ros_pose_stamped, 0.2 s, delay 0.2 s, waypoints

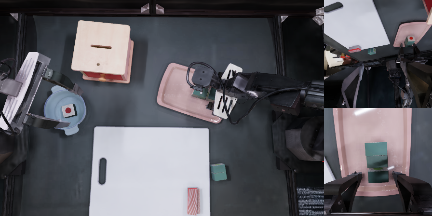R 139 -192 28, 7 18 -98, 93 -36 0, 58. L 73 174 235, -18 -58 -80, 95 -30 1, 59. Camera 2 -2 728, 14 -4 -99, -1 -100 4
right_pose: {position: {x: 0.1389, y: -0.1916, z: 0.0277}, orientation: {x: -0.821, y: -0.563, z: -0.078, w: 0.054}}
right_gripper: {position: 0.0584}
left_pose: {position: {x: 0.0729, y: 0.1737, z: 0.2351}, orientation: {x: 0.766, y: 0.559, z: -0.255, w: 0.191}}
left_gripper: {position: 0.0591}

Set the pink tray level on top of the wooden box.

right_pose: {position: {x: 0.1397, y: -0.1915, z: 0.0300}, orientation: {x: -0.821, y: -0.564, z: -0.079, w: 0.052}}
right_gripper: {position: 0.0596}
left_pose: {position: {x: 0.0721, y: 0.1741, z: 0.2343}, orientation: {x: 0.768, y: 0.556, z: -0.254, w: 0.194}}
left_gripper: {position: 0.0596}
